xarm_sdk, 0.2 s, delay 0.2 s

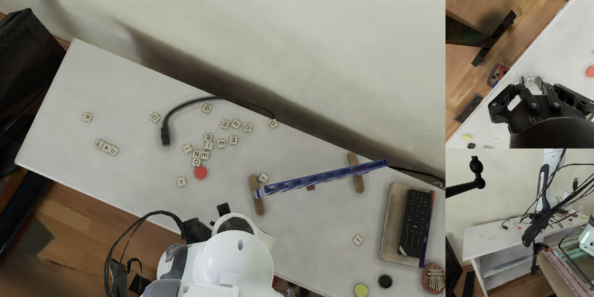R 361 94 13, 1 0 -100, 70 71 0, 38. Camera 381 127 1266, 12 6 -99, 43 -90 0
arm.set_servo_cartesian([361.0, 94.0, 13.0, 179.8, 0.2, 135.3])
arm.set_gripper_position(372)

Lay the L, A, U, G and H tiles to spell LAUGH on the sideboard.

arm.set_servo_cartesian([360.0, 93.6, 14.3, 180.2, 0.1, 135.3])
arm.set_gripper_position(4)
